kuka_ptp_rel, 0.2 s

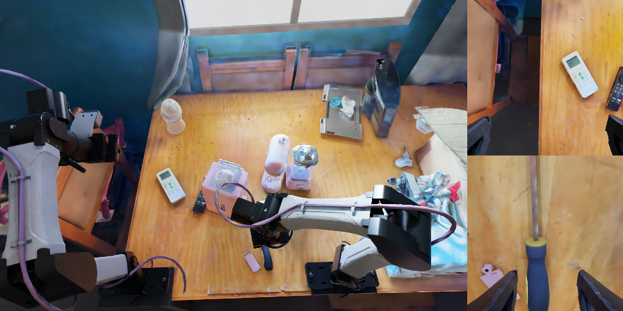R joints 66 86 47 -51 4 59, 105 -96 57, 7 -3 -100, 12 -99 4, 46. L joints 14 75 90 -80 6 10, 272 347 302, 43 -1 -90, 3 -100 2, 90. Camera -120 -10 861, 55 1 -83, -3 -100 -3

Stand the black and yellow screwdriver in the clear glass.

R: PTP_REL {A1 -0.09, A2 -0.09, A3 0.02, A4 -0.12, A5 0.02, A6 -0.03}
R: GRIP(45.5)
